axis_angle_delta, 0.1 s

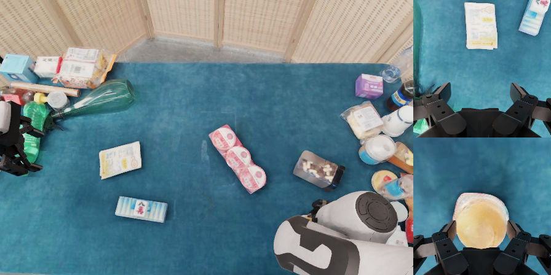R 321 -286 33, -2 0 -100, -100 5 2, 72. L 427 448 174, 7 -24 -97, -96 -29 0, 85. Camera 229 -21 845, 39 6 -92, 11 -99 -2

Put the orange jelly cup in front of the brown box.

right position: 0.3 -0.4 -0.2; rotation: -0.26 -0.72 0.64 1.4; gripper: 8.5
left position: 0.0 0.0 0.0
